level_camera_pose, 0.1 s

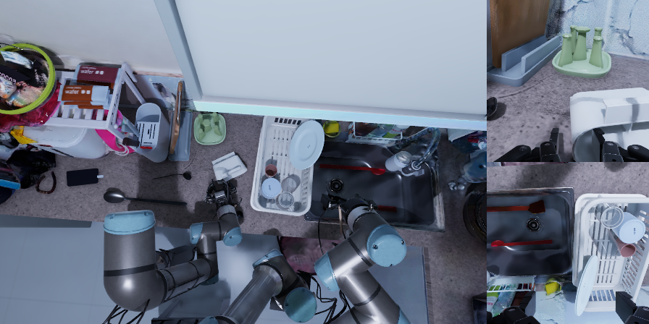R 308 858 103, 4 89 46, -99 -2 12, 88. L -116 1235 213, -25 53 81, 95 -1 30, 41. Camera 1472, 0 97 24, 100 0 0
R577714276504589546401498512088 L471809303475553581595499530041

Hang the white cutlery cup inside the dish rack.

L470810305475553581595499530000
